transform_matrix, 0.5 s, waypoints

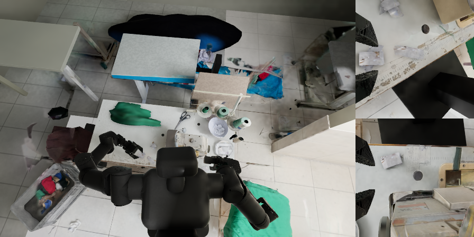R 144 -262 75, 7 22 -97, 99 -16 3, 42. L 227 291 48, -30 -40 -87, -81 58 1, 43. Camera 16 -14 1451, 34 0 -94, -2 -100 -1
right matrix: 0.153 0.986 0.067 0.144 0.961 -0.164 0.222 -0.262 0.230 0.031 -0.973 0.075; gripper: 0.042
left matrix: -0.501 -0.813 -0.298 0.227 -0.707 0.583 -0.401 0.291 0.499 0.009 -0.866 0.048; gripper: 0.043

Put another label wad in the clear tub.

right matrix: -0.194 0.981 -0.032 0.113 0.971 0.196 0.139 -0.225 0.143 -0.004 -0.990 0.038; gripper: 0.043
left matrix: -0.500 -0.813 -0.297 0.227 -0.707 0.582 -0.402 0.291 0.500 0.010 -0.866 0.048; gripper: 0.044
